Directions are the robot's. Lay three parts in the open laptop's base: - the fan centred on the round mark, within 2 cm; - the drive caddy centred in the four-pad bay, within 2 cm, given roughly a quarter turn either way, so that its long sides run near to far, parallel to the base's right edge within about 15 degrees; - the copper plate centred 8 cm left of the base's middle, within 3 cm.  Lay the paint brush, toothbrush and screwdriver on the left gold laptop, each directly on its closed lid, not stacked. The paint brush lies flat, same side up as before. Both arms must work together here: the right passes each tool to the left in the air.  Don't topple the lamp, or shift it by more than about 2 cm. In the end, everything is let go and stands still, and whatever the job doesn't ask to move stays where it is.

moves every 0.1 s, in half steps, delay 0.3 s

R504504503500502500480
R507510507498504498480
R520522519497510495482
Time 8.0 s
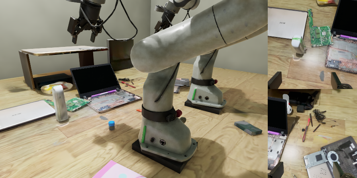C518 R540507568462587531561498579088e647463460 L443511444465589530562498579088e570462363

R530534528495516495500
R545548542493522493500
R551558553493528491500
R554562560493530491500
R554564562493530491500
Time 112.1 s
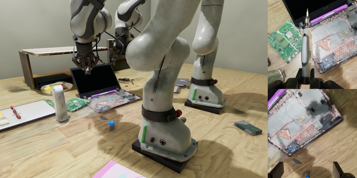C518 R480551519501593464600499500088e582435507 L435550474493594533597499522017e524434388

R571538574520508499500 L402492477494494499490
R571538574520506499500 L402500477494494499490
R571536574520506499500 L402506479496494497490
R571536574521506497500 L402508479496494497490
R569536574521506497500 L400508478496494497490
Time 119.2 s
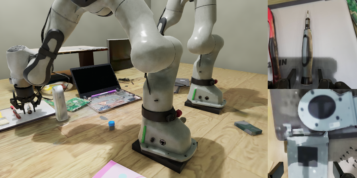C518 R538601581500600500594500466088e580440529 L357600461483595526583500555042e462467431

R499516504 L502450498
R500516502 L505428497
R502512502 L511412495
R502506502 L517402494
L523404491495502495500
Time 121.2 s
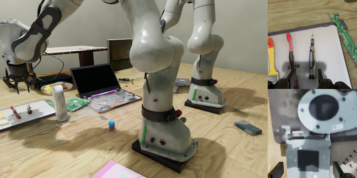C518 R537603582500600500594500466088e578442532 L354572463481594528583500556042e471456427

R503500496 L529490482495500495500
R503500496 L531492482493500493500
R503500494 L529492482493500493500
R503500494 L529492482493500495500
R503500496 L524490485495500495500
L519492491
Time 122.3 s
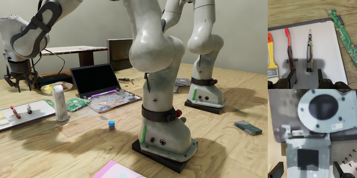C518 R537603581500600500594500466088e578442531 L358570461483595526583499556042e474453426

L494502501
L494502501
L494502501
L494502501
L494502501
L494502501
L494502501
L494502501
L494502501
L494502501
L494502501
L496502499
L496500499
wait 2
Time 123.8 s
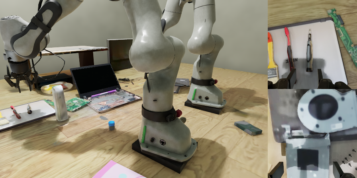C518 R537603581500600500594500466088e578442531 L357570461484595525583499556042e474453426

hold
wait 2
R500500500500500500460
R500500500500500500460
R500500500500500500460
R500500500500500500460
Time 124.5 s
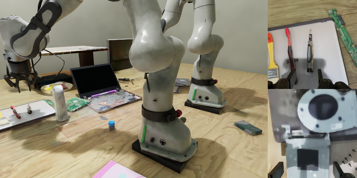C518 R537603581500600500594500466087e578442531 L357570461483595525583500556042e474453426

R500500500500500500460
R500500500500500500460
R500500500500500500460
hold
hold
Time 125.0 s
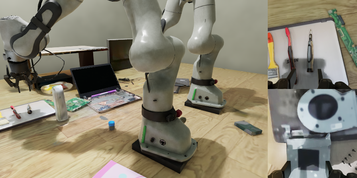C518 R538603581500600500594500466063e578442531 L357570461483595525583500556042e474453426

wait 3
R498500498
R497500495
R497498492
R495494489
R494490485
R494476483
R495462481
R495444481
R495432479
R495432481
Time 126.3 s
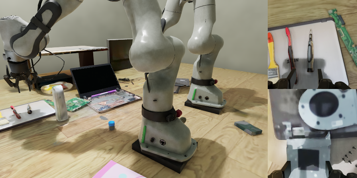C518 R537602580501600499594499467063e579441529 L357570461483595525583500556042e473453426

R496436481
R496452483
R498468486
R498482488
R497492490
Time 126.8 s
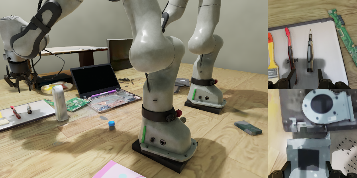C518 R536592578501600499594499467063e585437521 L357570461483595525583500556042e473453426

R495496491
R495498493
R493498495
R493498495
R493498495
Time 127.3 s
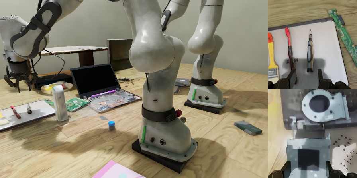C518 R537588577501600500594499467063e588436517 L357570461483595525583500556042e473453426

R493498495
R495498495
R496498497
hold
hold
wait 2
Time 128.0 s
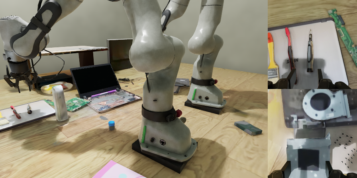C518 R536588576501600500594499467063e587435517 L357570461483595525583500556042e473453426

hold
R496498497500496500490
R489496494500494500490
R472490484500486498490
R457484474498478498490
R440480466499468496490
R427478462499462496490
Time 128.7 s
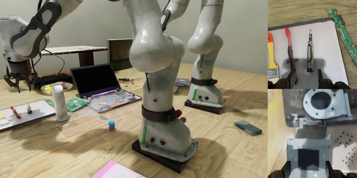C518 R535588576500600500594500467063e587435516 L357570461483595525583500556042e473453426

R418482463499458494490
R416490464501456494490
R416496466501454492490
R417504469501454492490
R417510471501454490490
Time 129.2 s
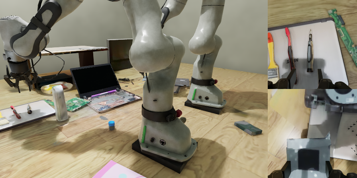C518 R523585566502600499599498484063e587435513 L357570461483595525583500556042e473453426

R415516472501454490490
R411520474501454490490
R409522473499454490490
R409522473501454490490
R407522473501454490490
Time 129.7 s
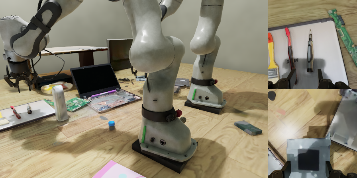C518 R509582556504600501599495509063e583436512 L357570461483595525583500556042e473453426

R409530473501454490490
R410536476501454490490
R416552478503454490490
R420568483503454492490
R427580486503456492490
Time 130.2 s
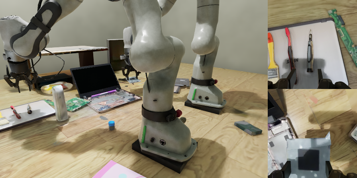C518 R494582547508600503594492534063e575438515 L357570461483595525583500556042e473453426

R435584489503460492490
R446572499503470494490
R455568506503476496490
R462564513502480498490
R468558516502482500490
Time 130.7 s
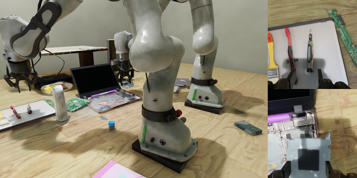C518 R484590540511599507583487555063e564444519 L357570461483595525583500556042e473453426

R473556519502486500490
R477552519504488501490
R479550519504490501490
R481542520504492501490
R483540520504492501490
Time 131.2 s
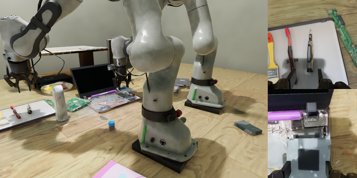C518 R480597538511599507579487560063e558448522 L357570461483595525583500556042e473453426

R483540520504494501490
R483540520504494501490
R483540520504494501490
R483538520504494501490
R483536518504494501490
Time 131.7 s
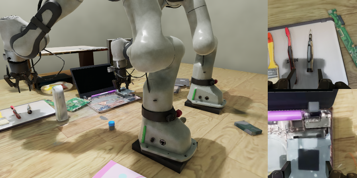C518 R480600538512599507578487561063e556450523 L357570461483595525583500556042e474453426

R483532518504494501490
R483530518504494503490
R483528518504494503490
R485528518504494501490
R488526514
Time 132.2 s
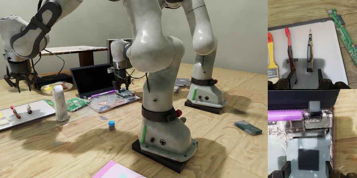C518 R480602539512599506578487561063e554451524 L357570461483595525583500556042e474453426

R491520509
R491512505
R496502501
R500494500
R504494499
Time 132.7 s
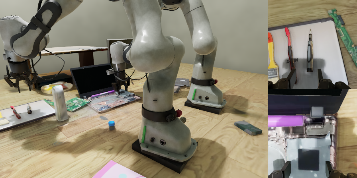C518 R478605541511599508576486564063e552453525 L357570461483595525583500556042e474453426

R506494499
R506494501
R506494501
R506494501
R506494501
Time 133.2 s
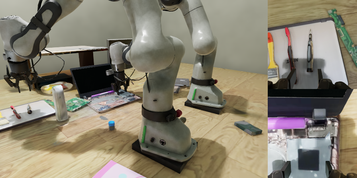C518 R477606541511599508576486563063e551454525 L357570461483595525583500556042e474453426

R506494501
R506494501
R506496501
R506496499
R506498499
R506498499
R504500499
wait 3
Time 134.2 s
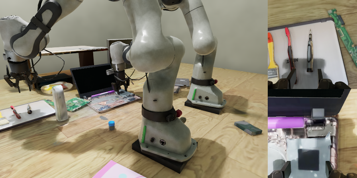C518 R478605541511599509576486563063e552453525 L357570461483595525583500556042e474453426

hold
R500500500500500500514
R498500500500500500508
R498500500500500500508
hold
hold
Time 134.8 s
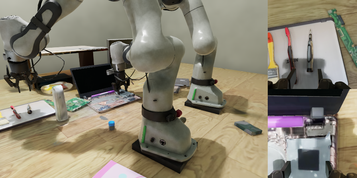C518 R478605541511599509576486563066e552453525 L357570461483595525583500556042e474453426

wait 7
R500494500
R500488500
R502468500
R506450501
R522434501500496502517
R536424501497492504517
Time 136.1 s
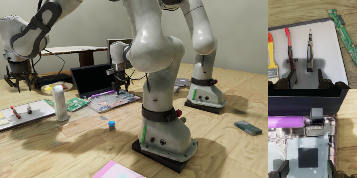C518 R478605541511599509576486563071e553452524 L357570461483595525583500556042e474453426

R562432506494488503516
R579440513492484503500
R587456526492484503500
R586468536491482505500
R579480543491482507500
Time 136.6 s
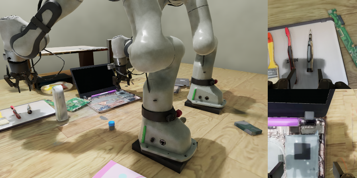C518 R482594543510599511574485565088e560447521 L357570461483595525583500556042e474453426

R574486548491482509500
R570488552491482509500
R569488556493482509500
R567488558493482509500
R567488558493482509500
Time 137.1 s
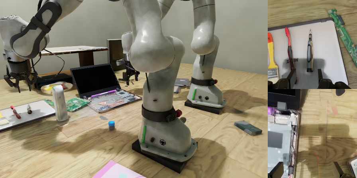C518 R497590552510599510567486573088e571441519 L357570461483595525583500556042e474453426

R567486558493482509500
R565486559495482509500
R565486559495482509500
R565486559495482509500
R565486559495482509500
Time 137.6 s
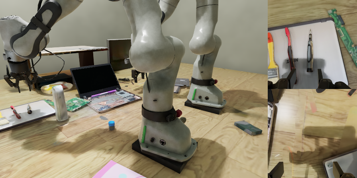C518 R510589564508599507559490580088e577438520 L357570461483595525583500556042e474453426

R564486561497482510500
R564486561497482510500
R564488561497482510500
R564488561497482510500
R564488563497482510500
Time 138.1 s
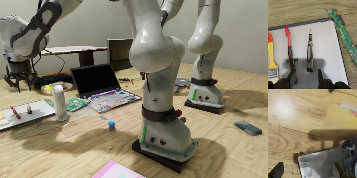C518 R523587576506600505550493587088e582437520 L357570461483595525583500556042e474453426

R564488563497482508500
R562488565497482508500
R540490546497488508500
R534490543497488508500
R531492541497488508500
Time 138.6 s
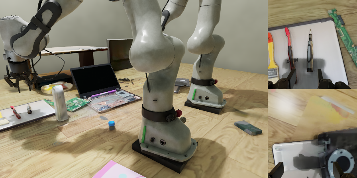C518 R537586588504600502540496592088e586437522 L357570461483595525583500556042e474453426

R531492543497488508500
R523494535497492506500
R520496531497492506500
R517498526497492506500
R515500526495492505500
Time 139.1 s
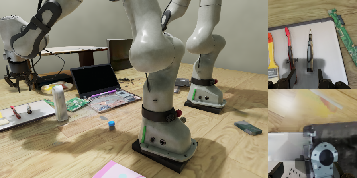C518 R545585594502600502534497594088e588437523 L357570461483595525583500556042e474453426

R515502526495494505500
R513502526495496503500
R509504523497496504500
R509504523497496504500
R511506524497494504500
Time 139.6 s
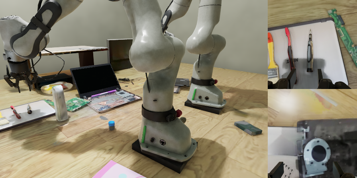C518 R549585598502600501530498595088e589437523 L357570461483595525583500556042e474453426

R509506523497494504500
R505508521497496504500
R502508518497496504500
R500508518495498503500
R498508518497498504500
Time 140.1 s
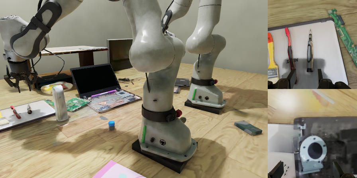C518 R551584599502600501529498596088e589437524 L357570461483595525583500556042e474453426

R498506516497498504500
R498506514
R499506510
R499504504
hold
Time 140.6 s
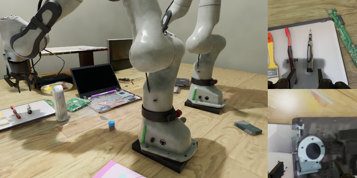C518 R552585601501600501528499596088e589437525 L357570461483595525583500556042e474453426

hold
R498496498
R498496498
R498496498
R498496498
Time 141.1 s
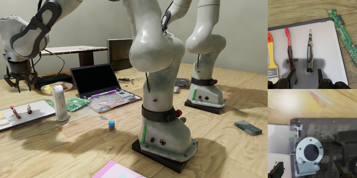C518 R552586602501600500528500596088e588438527 L357570461483595525583500556042e474453426

R498496498
R498496498
R498496498
R498496498
R498496498
R498496498
R498496498
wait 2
R501500496
R501502494
R501502494
R501508494
R503514496
R502530498
R502544500500498502500
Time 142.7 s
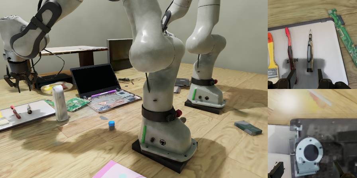C518 R551585602500600500528500596088e589438526 L357570461483595525583500556042e474453426

R502560502
R501570506
R501564508
R501558510
R500550512
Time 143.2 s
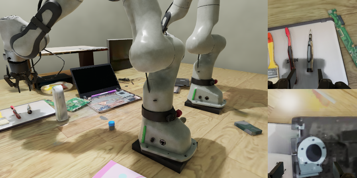C518 R552589600500600500527500596088e588438528 L357570461483595525583500556042e474453426

R498542514
R498538514
R498536516
R498534516
R498534516
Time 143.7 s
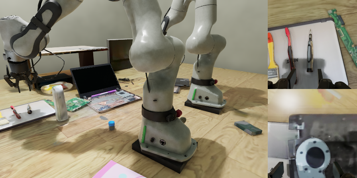C518 R552596599500600499527501596088e585441533 L357570461483595525583500556042e474453426

R498532516
R498530518
R496526518
R496522518
R496520518
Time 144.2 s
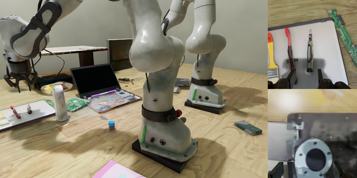C518 R553599599500600500527501596088e584442536 L357570461483595525583500556042e474453426

R496518518
R496518518
R498518516
R498514512
R501508506
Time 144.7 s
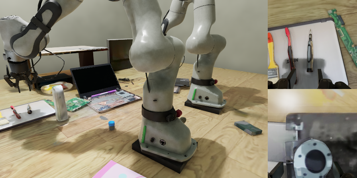C518 R552601599500600500527500596088e583443537 L357570461483595525583500556042e474453426

R502502502
R504496501
R502494498
R500494498
R500494498
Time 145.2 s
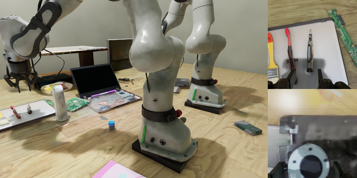C518 R552603601500600500527500596088e582445540 L357570461483595525583500556042e474453426

R499494496
R501494496
R501494496
R500494498
R502494498
R503496496
R503498494
R503500494
R503500492
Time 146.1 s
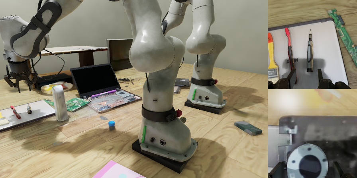C518 R552603602499600500527500596088e582445540 L357570461483595525583500556042e474453426

R503500494
R501500496
hold
hold
hold
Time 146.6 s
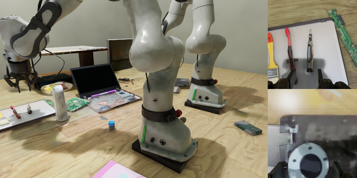C518 R552603601500600500527500596088e582444539 L357570461483595525583500556042e474453426

R500500500500500500460
R500500500500500500460
R500500500500500500460
R500500500500500498460
R500502498498500498460
R500502500498500498460
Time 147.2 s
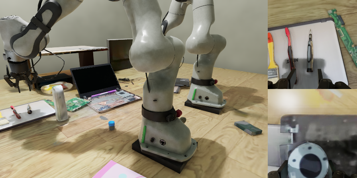C518 R552602601499600500527500596071e582444539 L357570461483595525583500556042e474453426

R500502500500500498460
hold
hold
hold
hold
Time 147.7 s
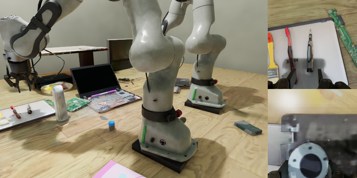C518 R552603601500600500527501596070e582444539 L357570461483595525583500556042e474453426

R501498504
R501494504
R503482505
R503468505
R503448505
R503432505
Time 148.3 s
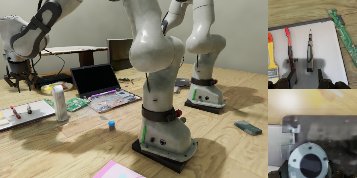C518 R552602600500600500527500596070e582444538 L357570461483595525583500556042e474453426

R504428503
R504430503
R504446499
R505464497
R507480495
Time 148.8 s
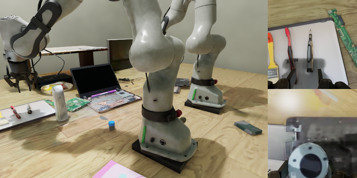C518 R552594601500600500527500596070e585441533 L357570461483595525583500556042e474453426

R507490495
R507496495
R506496497
R506496497
R506496497
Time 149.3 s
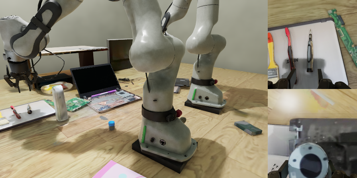C518 R551589601500600500527500596070e587439528 L357570461483595525583500556042e474453426

R505496497
R503496496
R502496498
hold
hold
hold
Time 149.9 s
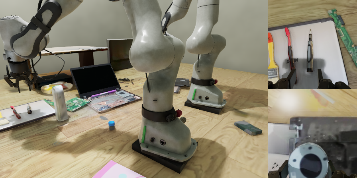C518 R552588601500600500527500596070e588438528 L357570461483595525583500556042e474453426

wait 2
R494500497
R489498492500502500490
R472492480500508500490
R458486468500510500490
R442482454502514500490
R433480444502516500490
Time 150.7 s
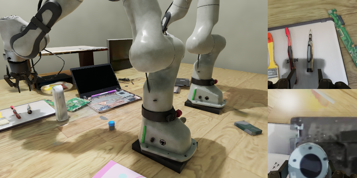C518 R552588601500600500528500596070e588438527 L357570461483595525583500556042e474453426

R428482440502518500490
R428486438502518500490
R429492440504518501490
R429496442504518501490
R429498442502518500490
